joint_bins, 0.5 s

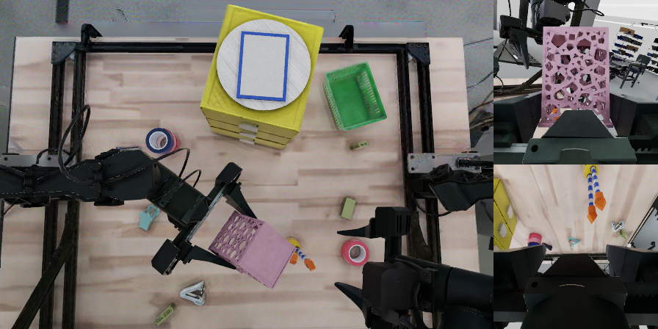R joints 33 76 77 -61 22 31, -118 -161 255, 5 61 -79, -100 8 -1, 78. L joints 2 92 49 41 38 165, -86 4 278, -58 -81 0, -79 56 27, 69. Camera 1 3 699, 8 -2 -100, 0 -100 2

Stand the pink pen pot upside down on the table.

132 184 204 137 212 214 254 128 128 128 128 128 128 163
